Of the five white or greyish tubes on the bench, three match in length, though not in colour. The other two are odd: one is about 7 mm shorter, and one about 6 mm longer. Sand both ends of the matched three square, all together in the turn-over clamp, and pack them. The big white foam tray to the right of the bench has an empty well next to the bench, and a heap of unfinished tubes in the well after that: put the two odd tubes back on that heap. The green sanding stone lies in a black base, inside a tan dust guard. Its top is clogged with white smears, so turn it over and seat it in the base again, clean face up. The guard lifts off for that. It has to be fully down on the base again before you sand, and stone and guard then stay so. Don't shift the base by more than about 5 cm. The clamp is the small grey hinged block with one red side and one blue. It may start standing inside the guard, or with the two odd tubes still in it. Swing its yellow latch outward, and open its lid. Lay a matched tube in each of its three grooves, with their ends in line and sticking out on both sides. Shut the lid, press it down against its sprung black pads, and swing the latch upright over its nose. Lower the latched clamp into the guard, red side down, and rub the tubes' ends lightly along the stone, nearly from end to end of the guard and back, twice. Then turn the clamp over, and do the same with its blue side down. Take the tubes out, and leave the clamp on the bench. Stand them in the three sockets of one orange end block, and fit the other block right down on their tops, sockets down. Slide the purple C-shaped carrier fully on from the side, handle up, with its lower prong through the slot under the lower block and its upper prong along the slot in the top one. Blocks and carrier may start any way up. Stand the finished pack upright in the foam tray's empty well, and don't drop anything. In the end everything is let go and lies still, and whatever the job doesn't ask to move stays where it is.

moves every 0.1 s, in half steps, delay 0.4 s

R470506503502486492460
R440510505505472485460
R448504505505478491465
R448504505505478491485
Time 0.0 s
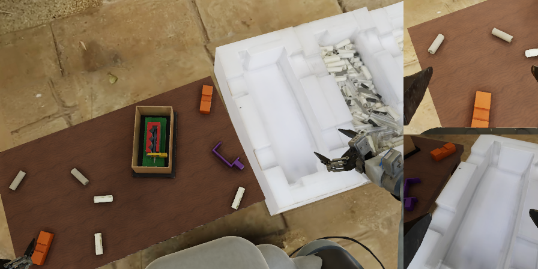C573 R590771328448560561575498566101e617729194 L377773263506560580600501491102e438735141

R438510506507470485495
R450502506505476491500
R451504504503478490500
R439510507505470485500
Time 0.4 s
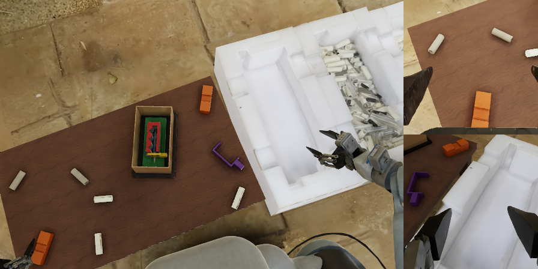C573 R581773329444563554563490577059e621728199 L377773263506560580600501491102e438735141

R450504506505478491500
R450504506505478491500
R438510504507470485500
R452502507505478489500
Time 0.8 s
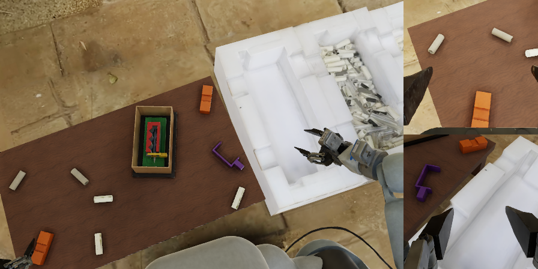C573 R570775330441567544545482587058e627726207 L377773263506560580600501491102e438735141

R451504504505478491500
R439510507505470485500
R453506505503478489500
R453506505505478489500
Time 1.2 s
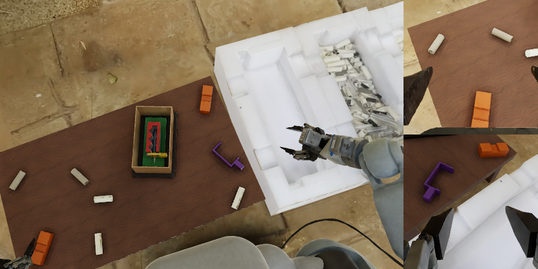C573 R561776331440570538531477592058e632723217 L377773263506560580600501491102e438735141

R438512504505472485500
R454504507505478491500
R455506505505478491500
R442514506505472485500
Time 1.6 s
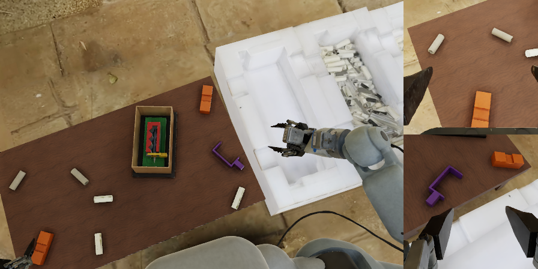C573 R552778332440574530514472595058e636720229 L377773263506560580600501491102e438735141

R456504508503478489500
R458506508503478489500
R443512508505472485500
R456504508505480491500
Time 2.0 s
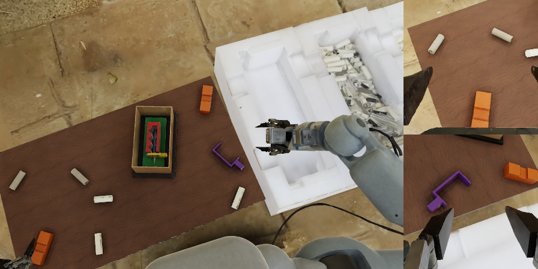C573 R539780333443579521491469594058e638716246 L377773263506560580600501491102e438735141

R450504506505478491500
R441512507505470485500
R446500507504480493500
R450502508505480491500
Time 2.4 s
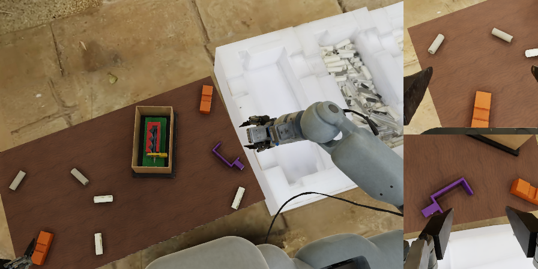C573 R531781334446583515475467591058e635716260 L377773263506560580600501491102e438735141

R443510508505470485500
R446502505502478492500e461506561
R453504509505480491500e463492562
R448512512507472483500
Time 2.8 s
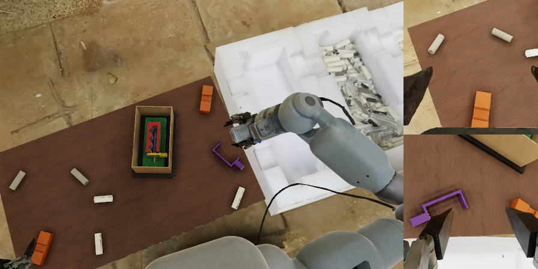C573 R522784336453588509456468584058e626724273 L377773263506560580600501491102e438735141

R451506504503478490500
R452506507503478490500
R447512509505472485500e438480573
R451504504503480490500e458466563
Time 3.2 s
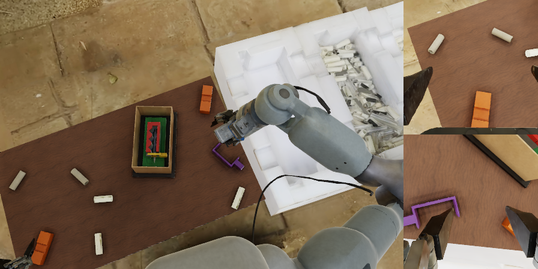C573 R510785336460592504438470573058e616727285 L377773263506560580600501491102e438735141

R459506511505480489500
R447512511507472483500
R451506504503478490500e443474552
R454506507503478489500e445462552
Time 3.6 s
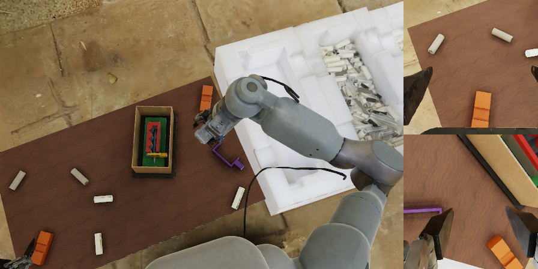C573 R501786337465594500427473562058e605727296 L377773263506560580600501491102e438735141

R452512519508472481500
R452506507503478489500
R458508508503480489500
R450512514505474485500e420454545
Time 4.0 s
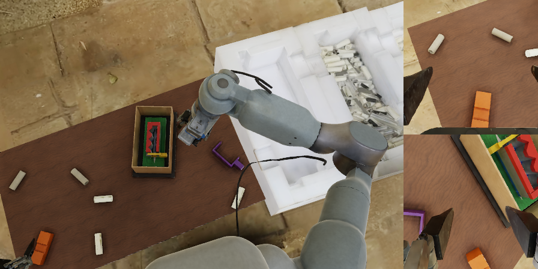C573 R491788339475597498415479547058e592723307 L377773263506560580600501491102e438735141

R451506504503480490500e437446542
R466506515505482489500
R466510515506480487500
R453508505505478489500e425462521
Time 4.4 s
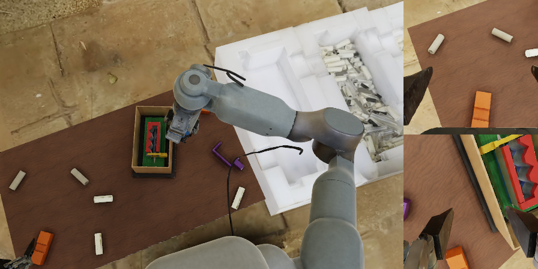C573 R479790339484599496405486529058e578719314 L377773263506560580600501491102e438735141

R477504508502488492500e459452519
R488502513504492493500
R483502509504490493500
R476504503502488494500e457464510
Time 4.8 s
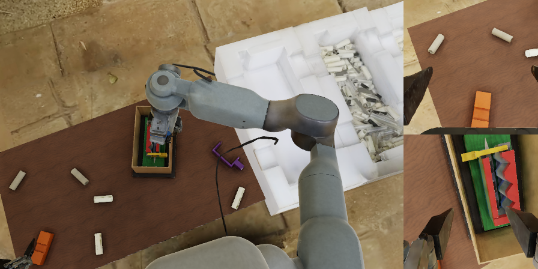C573 R470792340491600498401492515058e565712320 L377773263506560580600501491102e438735141

R482502505502492494500e465454512
R492500514504494495500
R489502507501494496500
R489502503501494496500e475468505
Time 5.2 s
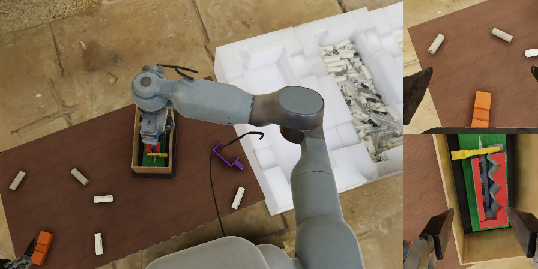C573 R466792340495600499400495508058e557706322 L377773263506560580600501491102e438735141

R489500503501494496500e473458507
R491498510503494497500
R496500507
hold
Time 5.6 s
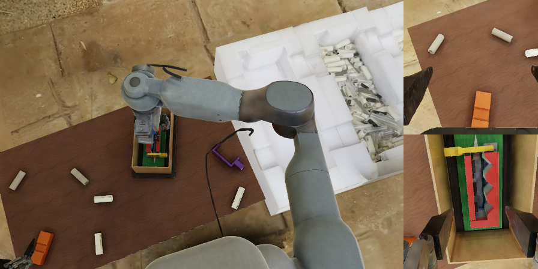C573 R464793341498600499400498504058e551700323 L377773263506560580600501491102e438735141

Re495484503
Re495484503
hold
hold
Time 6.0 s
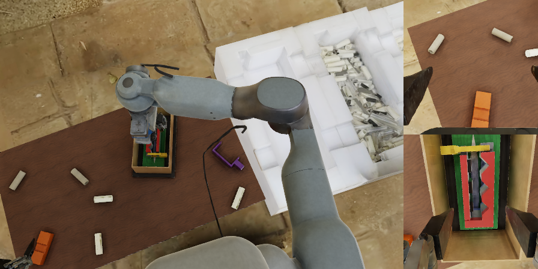C573 R463793342500600500400500501058e548696324 L377773263506560580600501491102e438735141

hold
hold
R500518500
R500532500
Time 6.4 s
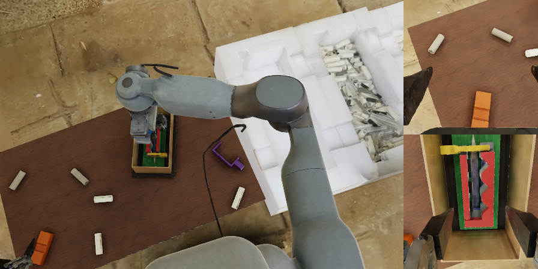C573 R463793342500600500400500501058e548695324 L377773263506560580600501491102e438735141

R503538497
R504526495
R501520496e492492500
R501520498e491490502
R504518501
R503514503
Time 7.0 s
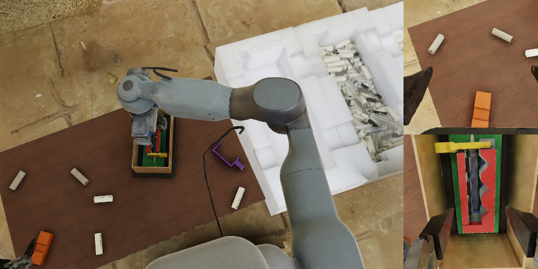C573 R463798342500600501400500501058e547696323 L377773263506560580600501491102e438735141

R500514500
R501516496
R501516496
R503514497
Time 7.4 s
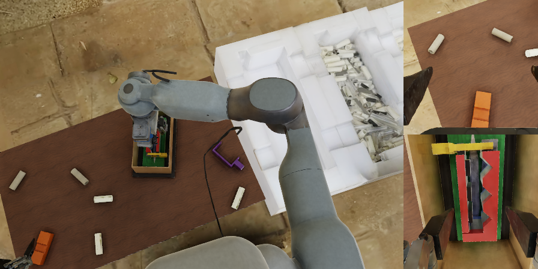C573 R463801343499600501400499501058e545696323 L377773263506560580600501491102e438735141

R502510499
R501506498
R501504498
R501504496
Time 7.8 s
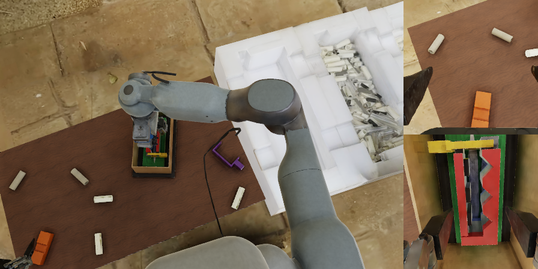C573 R463803343499600501400499501058e545697323 L377773263506560580600501491102e438735141

R501504496
R501504496
R501504496
hold
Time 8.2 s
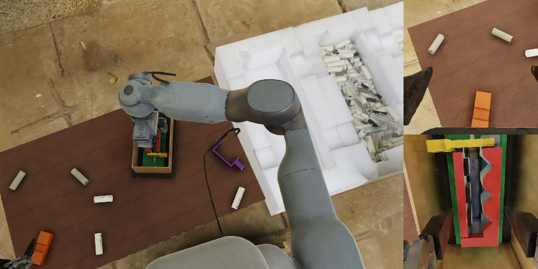C573 R463804343500600501400500501058e545697323 L377773263506560580600501491102e438735141

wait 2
R500500500500500500460
R500500500500500500460
R500500500500500500460
R500500500500500500460
R500500500500500500460
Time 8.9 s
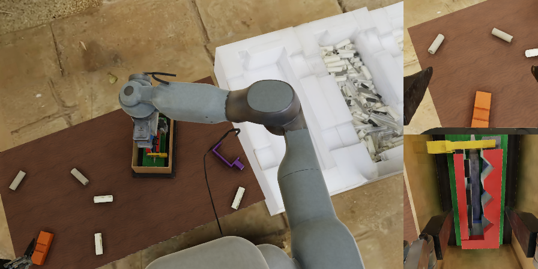C573 R463804342500600501400500501053e545697323 L377773263506560580600501491102e438735141

R500500500500500500460
hold
hold
hold
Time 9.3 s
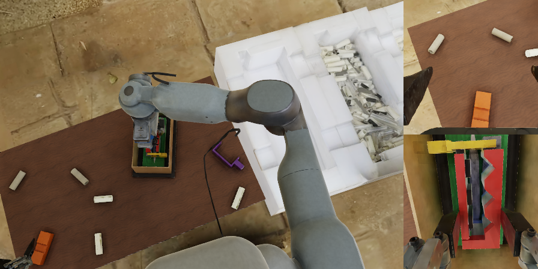C573 R463804342500600501400500501041e545697323 L377773263506560580600501491102e438735141

hold
R500470500 L511498514506496493460
R500440500 L522496530510494486460
R496422505 L527496535513494485467
R489420507503506505490 L530494540515494486486
R487422502502512507490 L535496542516492482495
R487442500500508506490 L528496533512494487500e517512507
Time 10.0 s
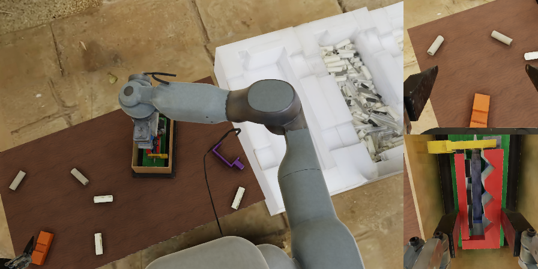C573 R463802341500600500400500501041e545696323 L378773264507558581600498493083e439736142

R475462501500516513490e510472503 L527494535513494485500e517510507
R467476498499528516490e514482502 L535496542514492481500
R465476500499532518490 L541496550517490478500
R459474496496532522490 L543492552519490479500
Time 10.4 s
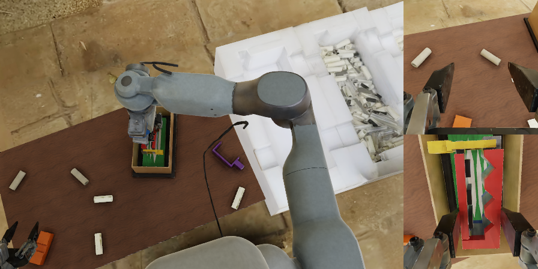C573 R462788341498600500400498505041e548690324 L384772272508548587599487497059e445742146

R458476494496532522490 L541492552521490479500e526512510
R461478492494532521490 L541492552519490479500e518502501
R459476492491530522490 L544500547515492477500
R458476494491530522490 L543496551519492479500
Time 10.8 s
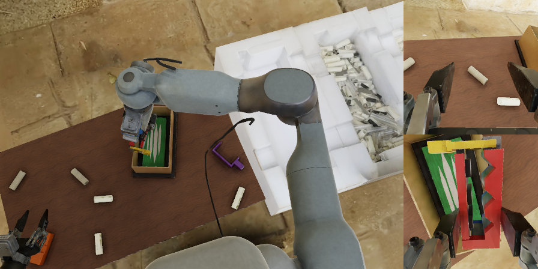C573 R455783341486599501404486524041e551688325 L390771280508537592597474502059e451746149

R458476494489532522490 L540492554521490479500e523512513
R459476492489530522490 L539494551520490477500e513504504
R460476494489530522490 L546500547515492477500
R461476492487528521490 L542500548517490478500
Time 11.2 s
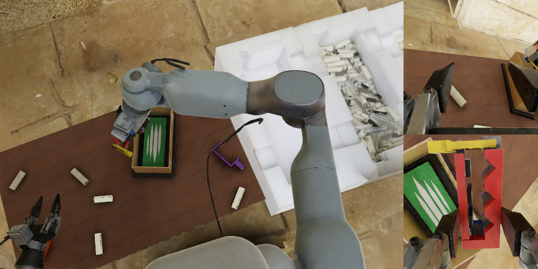C573 R445779339469595501417473549041e556693325 L399769292506521598591458504059e458749153

R461476492485528523490 L541492552519490479500e520512518
R460476494483528522490 L539496551520490477500e505508512
R464478495484526520490 L543500544516494480500
R468480495487522517490 L537502538513494483500
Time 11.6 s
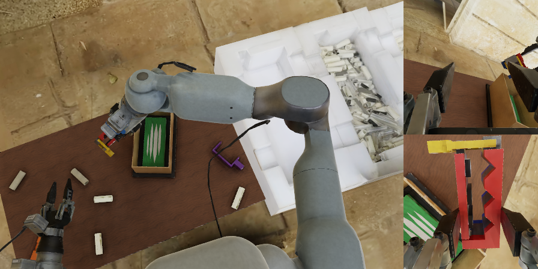C573 R438775338457590502432467566041e559698324 L406768300501509600584445504059e463752156

R476482497490516514490 L526498533510494486500e494506507
R485488500493508508490 L513498519507496492500e466496488
R487488500496508507490 L516502515504500495500
R487488502494510507490 L514506515504498493500
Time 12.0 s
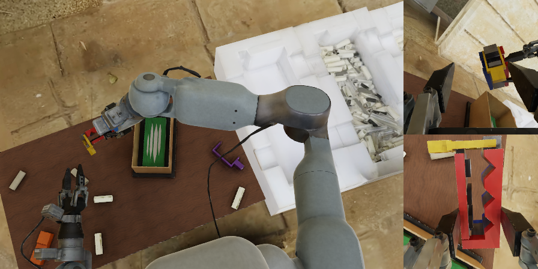C573 R430771336444583502453467582041e561707321 L414767311494496600574432501059e466754160

R486488498494508507490e502496501 L514500517505496491500e474500496
R488488498496508507490e501490502 L511498514504498493500e458496487
R491490503499506504490 L516502509503500497500
R493490504497504503490 L512504508503498497500
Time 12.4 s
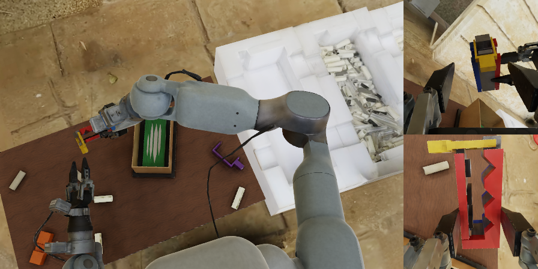C573 R427770336440580502460468586041e562711320 L417766314491491599570428500059e464755160

R493488504496504505490 L510502509504498495500e462496495
R491488503496506505490 L507500511e446494492
R494492500497506503490e503484505 L512504510501502498500
R494492500e502480507 L507502506
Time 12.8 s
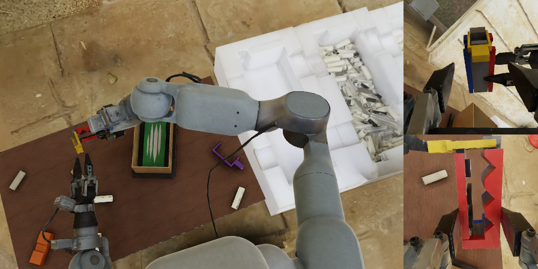C573 R425769335438578501465470589041e562711320 L419766316489489599567426499059e460755160

R499492504 Le484498497
R500492506 Le485496495
R498492506
R498492506
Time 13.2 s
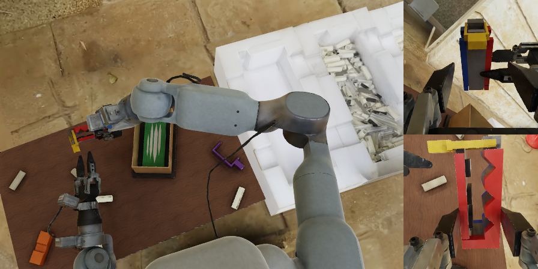C573 R424769334436577501468472591041e562711320 L420766318488487598565424498059e455754159

R498492506
R498492506
R498492506
R499494504
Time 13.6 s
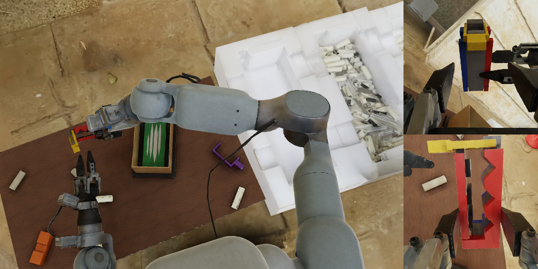C573 R424769334436577502468472591041e562710321 L420766318488487598565424498059e453754159

R499496502
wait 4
L498500520
L495500536
L496496541e458512527
L499498525e453502511
L502498520
